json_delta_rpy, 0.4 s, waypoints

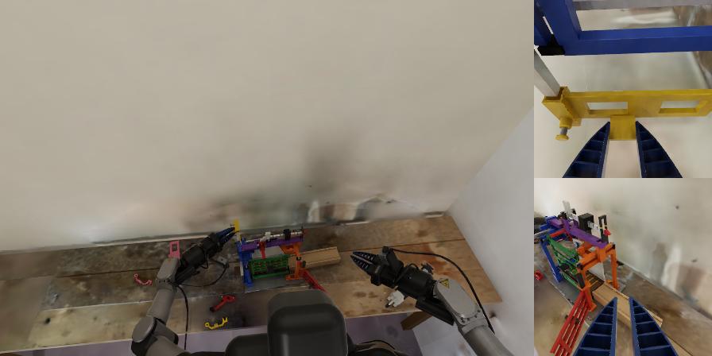R 329 -280 270, 67 67 -32, 70 -71 0, 12. L 551 166 147, 57 -82 0, 0 0 -100, 26. Camera -65 41 1203, 65 -4 -76, -9 -100 -3

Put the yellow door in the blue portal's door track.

{"right": {"position": {"x": 0.0, "y": 0.1, "z": -0.1}, "rotation": {"roll": 0.0, "pitch": 0.1, "yaw": 0.0}, "grip": 0.11}, "left": {"position": {"x": -6.8, "y": 0.5, "z": -1.7}, "rotation": {"roll": 0.0, "pitch": 0.3, "yaw": 0.0}, "grip": 0.00}}
